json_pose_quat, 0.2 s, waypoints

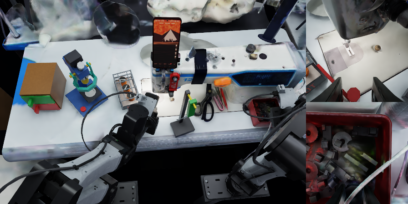R 216 -397 47, 39 0 -92, 0 -100 0, 19. L 264 46 89, 77 -39 -51, -45 -89 -1, 33. Camera -105 65 826, 47 -4 -88, -8 -100 0
{"right": {"position": [0.216, -0.397, 0.047], "rotation": [0.002, 0.980, 0.002, 0.198], "gripper": 0.019}, "left": {"position": [0.264, 0.046, 0.089], "rotation": [0.114, 0.844, -0.204, 0.483], "gripper": 0.033}}

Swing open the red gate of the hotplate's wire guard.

{"right": {"position": [0.217, -0.397, 0.048], "rotation": [-0.003, 0.980, 0.004, 0.197], "gripper": 0.017}, "left": {"position": [0.264, 0.043, 0.090], "rotation": [0.122, 0.841, -0.202, 0.487], "gripper": 0.035}}
